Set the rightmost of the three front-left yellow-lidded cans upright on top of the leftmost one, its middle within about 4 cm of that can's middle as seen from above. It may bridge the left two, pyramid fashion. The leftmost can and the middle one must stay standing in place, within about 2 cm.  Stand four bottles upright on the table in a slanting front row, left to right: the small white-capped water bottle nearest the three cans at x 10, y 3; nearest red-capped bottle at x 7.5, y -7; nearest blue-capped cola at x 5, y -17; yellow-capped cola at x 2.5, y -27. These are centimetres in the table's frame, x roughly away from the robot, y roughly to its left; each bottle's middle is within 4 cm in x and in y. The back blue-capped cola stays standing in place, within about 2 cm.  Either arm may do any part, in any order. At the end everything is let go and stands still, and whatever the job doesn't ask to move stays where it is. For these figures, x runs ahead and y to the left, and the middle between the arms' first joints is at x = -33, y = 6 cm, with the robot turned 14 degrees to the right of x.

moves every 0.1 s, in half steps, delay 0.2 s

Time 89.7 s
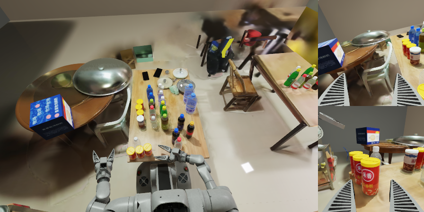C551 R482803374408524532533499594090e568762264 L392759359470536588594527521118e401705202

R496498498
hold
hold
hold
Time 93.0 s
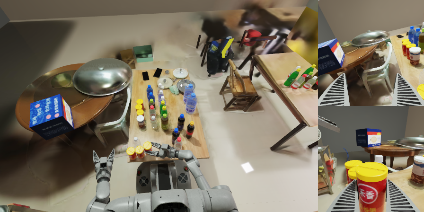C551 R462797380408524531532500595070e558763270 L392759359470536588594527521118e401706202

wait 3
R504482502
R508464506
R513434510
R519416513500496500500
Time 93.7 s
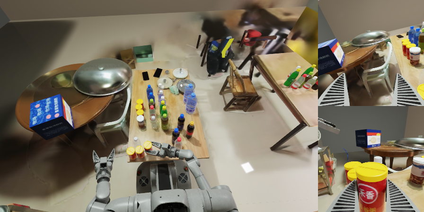C551 R463795380408524531532500595070e559763271 L392759359470536588594527521118e401706202

R512406514
R504406515502496499500
R479426503502494499500
R461448497
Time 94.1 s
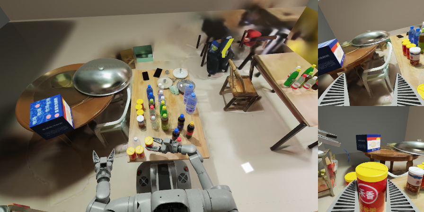C551 R465779382408524529530501595070e561763274 L392759359470536588594527521118e401706202

R426474481500494500500
R404486474501494502500
R392494469501494502500
R392498469
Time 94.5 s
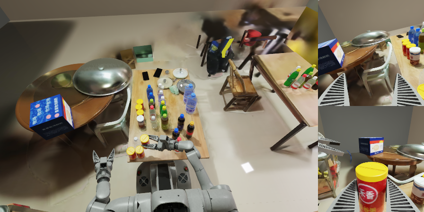C551 R456770380407524526527500596070e558763277 L392759359470536588594527521118e401706202

R399502471500496500500
R406506473500494500500
R433516483
R457522489
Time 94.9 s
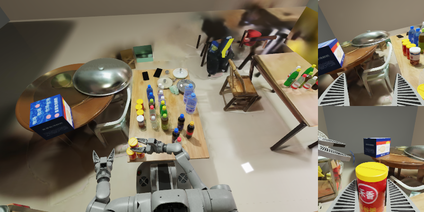C551 R436771374406524523524500597070e550762277 L392759359470536588594527521118e401706202

R479520497
R488514495
R493506495503498500521
R493502495503498500521
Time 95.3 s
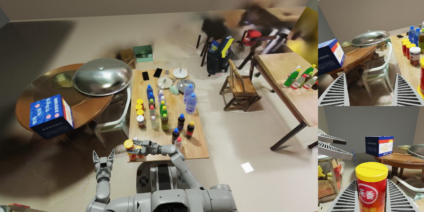C551 R429775372406524522523501597070e546762277 L392759359470536588594527521118e401706202

R495502497500500500514
R496504495
R496504495
R496504495
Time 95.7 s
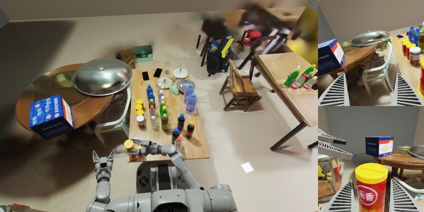C551 R429775373405524522523500597089e546762277 L392759359470536588594527521118e401706202

R496504495
R497504497
hold
hold
hold
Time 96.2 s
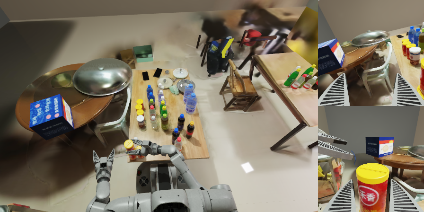C551 R429775372405524522523500597089e547762276 L392759359470536588594527521118e401706202

R521506497500500497500
R543512495500500494500
R576520503501504492500
R598524514501506489500
R583524527498508488494
R561522538497510490494
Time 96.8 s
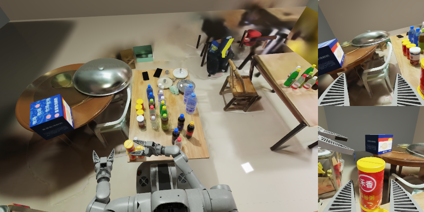C551 R438777372407527523524499597089e551763275 L392759359470536588594527521118e401706202

R541518560497512490488
R529516578497516490488
R522512578498516491488
R517508569496512493488
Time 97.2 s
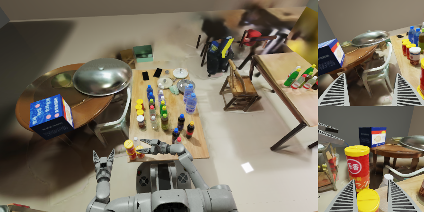C551 R448783379411535529530499595075e554763276 L392759359470536588594527521118e401706202

R511502543499508496491
R507496523
R505496509
R505496506
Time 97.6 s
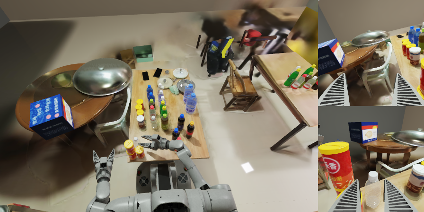C551 R450785389415539534537500593059e552762282 L392759359470536588594527521118e401706202

R505496506
R505496506
R505496506
R504496505
hold
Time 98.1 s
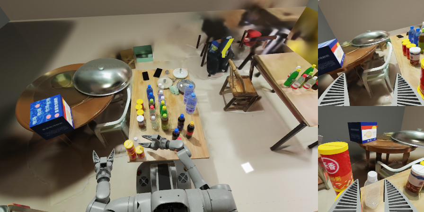C551 R451785390415539534537500593059e551762282 L392759359470536588594527521118e401706202

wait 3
R488504505
R477510509
R459516517
R443520517
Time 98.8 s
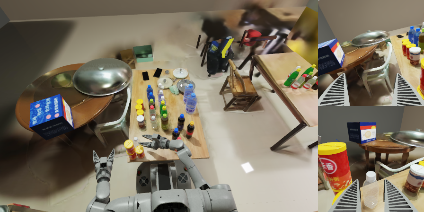C551 R451785391415539535538499592059e551762282 L392759359470536588594527521118e401706202

R440520519500498500494
R439520518501498502494
R448516516501498502492
R458512509
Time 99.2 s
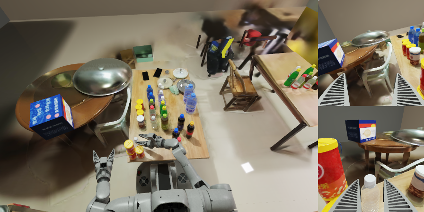C551 R442789395415540535538500592055e546761286 L392759359470536588594527521118e401706202

R477504504500498500493
R487500498
R493500495500498500488
R494502492500498500488
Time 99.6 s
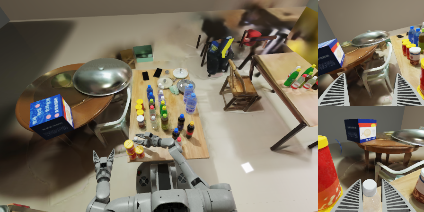C551 R436791398415539535538500593046e542759290 L392759359470536588594527521118e401706202

R494502492500498500488
R495500494500500500488
R497500497500500500494
R500500497500500500494
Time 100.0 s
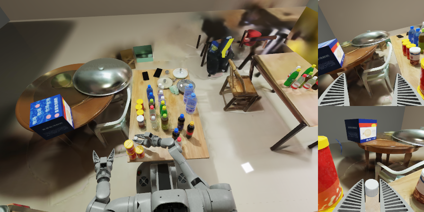C551 R436791397415539535537499593035e542759290 L392759359470536588594527521118e401706202

R500488497500500500494
R500478497500500500504
R500472500
R500470500
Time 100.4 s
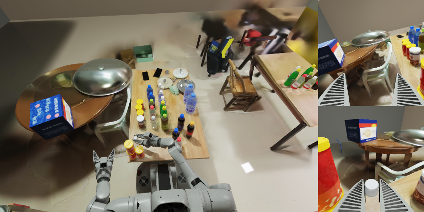C551 R436790397415539535537499593035e542759289 L392759359470536588594527521118e401706202

R498480501
R498488501
R498494501
R498496501
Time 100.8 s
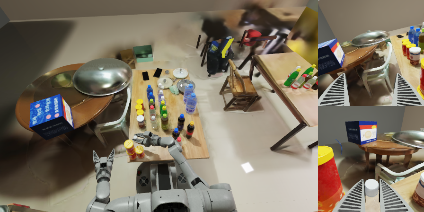C551 R436787397415539534537500593035e542759290 L392759359470536588594527521118e401706202

R498496501
R501496502
hold
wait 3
R518500503
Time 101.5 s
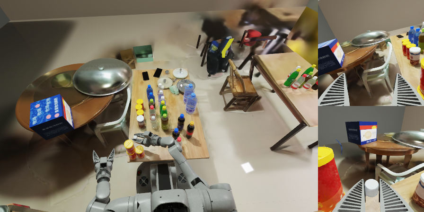C551 R436786397415539534537499593035e542759290 L392759359470536588594527521118e401706202

R535500504500502500500
R569502504500508500500
R590504497498510501500
R600512475497510500500
R599514455497510500500
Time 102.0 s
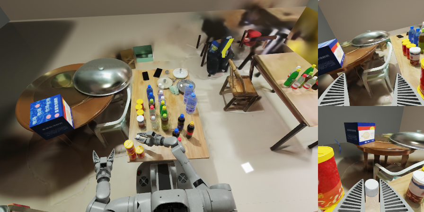C551 R444785398415538537539498592035e545761287 L392759359470536588594527521118e401706202

R588514433497510500500
R579512420497512500500
R566514420497510500500
R560518425497510500500
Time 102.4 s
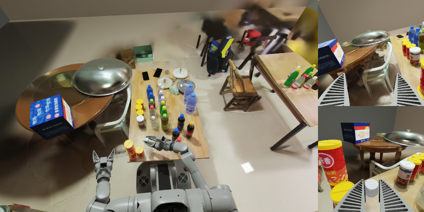C551 R462785389418538543546498589035e554763273 L392759359470536588594527521118e401706202

R541526449497508500500
R524534469
R512528490
R507522496
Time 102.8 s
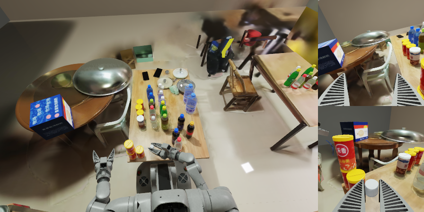C551 R470788377420539547550500586035e558761256 L392759359470536588594527521118e401706202

R506510500500502500525
R506506500500502500525
R506504500500500500517
R504504502
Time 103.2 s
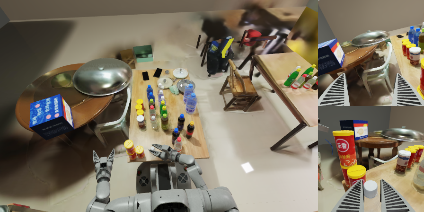C551 R471791376421539547551500586049e559761254 L392759359470536588594527521118e401706202

R504504502
R505504503
R504502502
hold
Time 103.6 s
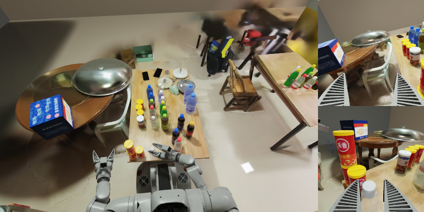C551 R471791376421539547551500586058e559761254 L392759359470536588594527521118e401706202

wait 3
R518490490500504500500
R537480482500506500500
R565466471499508498500
R585456464497510497500
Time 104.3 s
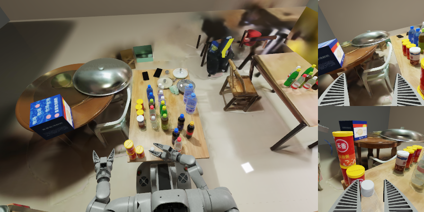C551 R474789376421539548552499585058e560760252 L392759359470536588594527521118e401706202

R598450467497512497500
R602452471496512498500
R602454479496512498500
R602456481496514498500
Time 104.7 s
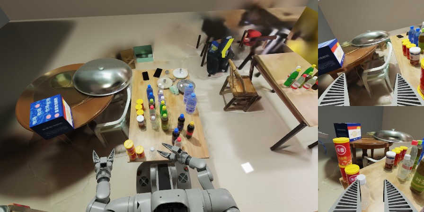C551 R495778371427540555560498580058e565757242 L392759359470536588594527521118e401706202

R605458487496514498500
R607462493496514498500
R604472511497512500500
R601480527497512500500
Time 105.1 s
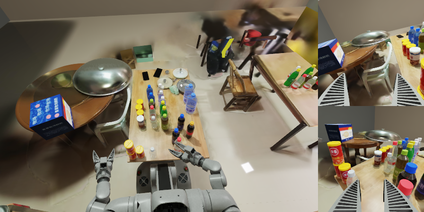C551 R515770370433542561566498575058e568755238 L392759359470536588594527521118e401706202

R577490535497508500500
R551496535497506500500
R524498522
R506498508e514500507
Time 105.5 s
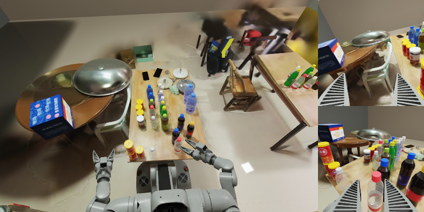C551 R533767375437544564571499570058e571756243 L392759359470536588594527521118e401706202

Re509498498
R503504500
R503506500
R503504500
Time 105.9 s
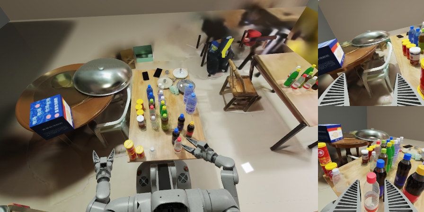C551 R534766377437543565572499570058e573757245 L392759359470536588594527521118e401706202

R502502499
hold
hold
hold
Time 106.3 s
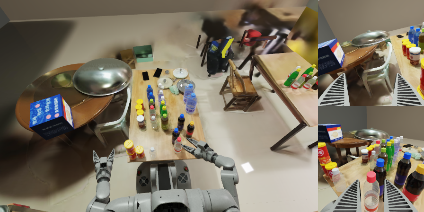C551 R535767377438544565572500570058e573757246 L392759359470536588594527521118e401706202

R489510512
R475518524
R456528540501498502495
R449534551501498502495
R454526547501500502492
R463516540
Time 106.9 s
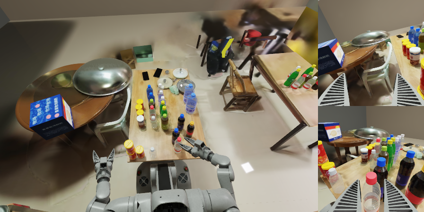C551 R530772382438544565572500569055e572758248 L392759359470536588594527521118e401706202

R478506521503498500493
R491500508
R494498502500498500488
R494498500500500500488
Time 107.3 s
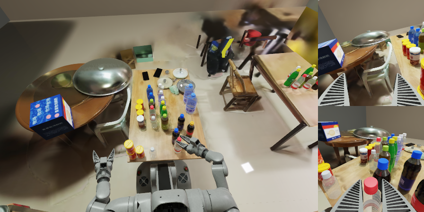C551 R525775388438544565572500569046e570760253 L392759359470536588594527521118e401706202

R494498500500500500488
R496498498501500502488
R496498498501500502494
R497498497500500500494
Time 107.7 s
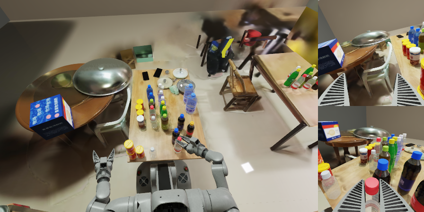C551 R524775388438544565572499569035e570760253 L392759359470536588594527521118e401706202

R499488498500500500494
R499476498500498500504
R500468500
R501464502
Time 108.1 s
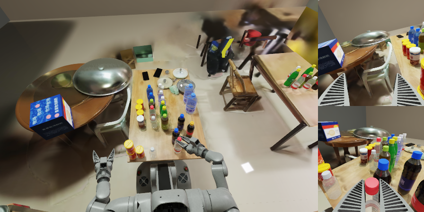C551 R524775387438544565572500569034e570760253 L392759359470536588594527521118e401706202

R504476502
R501488502
R504494502
R504494502
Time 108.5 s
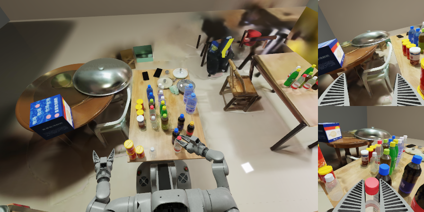C551 R524770387437544564572500570035e571760255 L392759359470536588594527521118e401706202

R504494502
R504494502
R501496502
hold
hold
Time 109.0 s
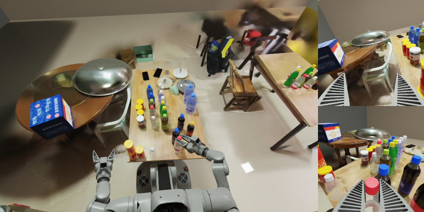C551 R524770387437544564572500570035e571760255 L392759359470536588594527521118e401706202

hold
R486500496
R471500491
R445504481
R431508475
R420506471
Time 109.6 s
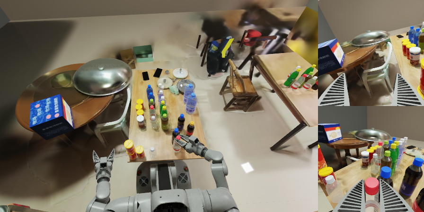C551 R520769387437543565572499570035e570760254 L392759359470536588594527521118e401706202

R417506471
R430506473
R445508479
R468520488
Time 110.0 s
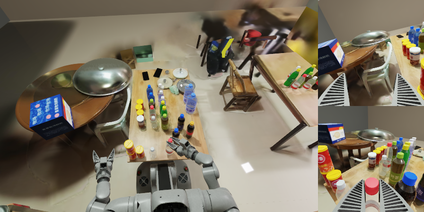C551 R503770381437543564571499570035e565759249 L392759359470536588594527521118e401706202

R482530491
R492528496
R493520495
R496512498500500500526
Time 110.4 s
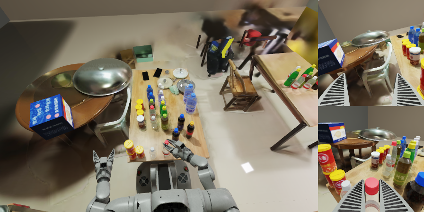C551 R499773380438544565572499570035e564759247 L392759359470536588594527521118e401706202

R496506498500500500526
R497506497500502500517
R497508497
R496508495
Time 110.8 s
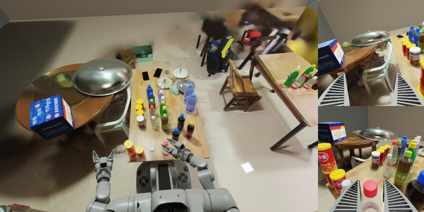C551 R499774380437543565572499570058e563758245 L392759359470536588594527521118e401706202

R497506497
R499506498
R499504498
hold
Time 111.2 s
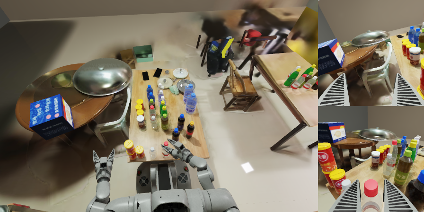C551 R499774379438543565572499569058e563758245 L392759359470536588594527521118e401706202

hold
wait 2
R512488487
R525476471
R556468471501500502500
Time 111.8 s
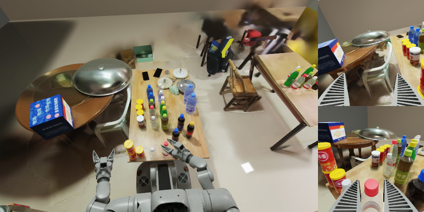C551 R499774379438543565572499569058e563758244 L392759359470536588594527521118e401706202

R576466472500502503500
R584470510503506503500
R583476545503508503500
R580482576503510503500
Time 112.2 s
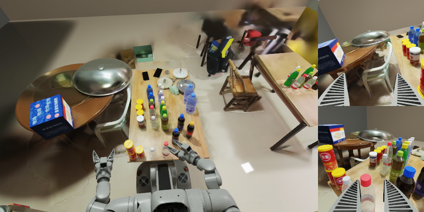C551 R510768375438542566573499568058e565756240 L392759359470536588594527521118e401706202

R572484591504510505500
R558486577503508503500
R546484558504506502500
R525488529
